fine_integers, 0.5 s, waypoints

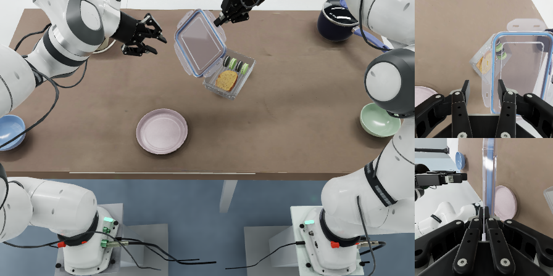R 531 -25 296, -35 77 -53, 22 -49 -85, 4. L 478 158 254, 27 -60 -75, 31 -69 66, 45. Camera -167 9 911, 45 0 -89, 1 -100 1
53117,-2493,29600,-20957,-4477,2498,370,47770,15833,25372,23771,5108,1849,4479

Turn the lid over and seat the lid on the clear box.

53252,-2493,29580,-21812,3055,6528,0,45624,25307,26409,24040,5100,1806,4510
